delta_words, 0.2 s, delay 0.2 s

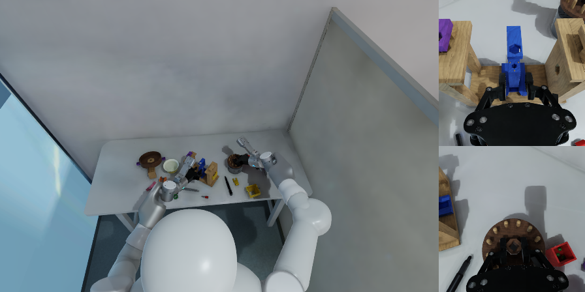R 108 1048 749, -53 65 54, 72 0 70, 20. L -106 1052 676, 44 47 76, 86 0 -50, 25. Camera 1142, 1 78 63, 100 -1 0

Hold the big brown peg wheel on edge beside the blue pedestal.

R up 20 away 1 tipaway 0 close 20 L right 0 close 1
